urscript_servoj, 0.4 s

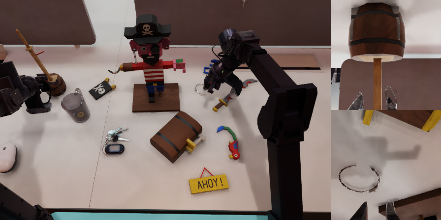R joints 10 137 129 -70 -18 128, 497 -154 60, 10 35 -93, -90 42 6, 17. L joints 19 99 61 5 10 -173, 476 434 115, 81 10 -57, -13 99 0, 22. Camera -21 -14 690, 54 2 -84, 2 -100 -1
servoj([0.1793, 2.3942, 2.2597, -1.2176, -0.3192, 2.2361]) # right
rq_move(205) # right
servoj([0.3388, 1.7200, 1.0674, 0.0813, 0.1778, -3.0158]) # left
rq_move(190) # left

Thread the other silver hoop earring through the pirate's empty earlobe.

servoj([0.1901, 2.3997, 2.2134, -1.1574, -0.3094, 2.2461]) # right
rq_move(206) # right
servoj([0.3400, 1.7178, 1.0652, 0.0813, 0.1800, -3.0157]) # left
rq_move(188) # left
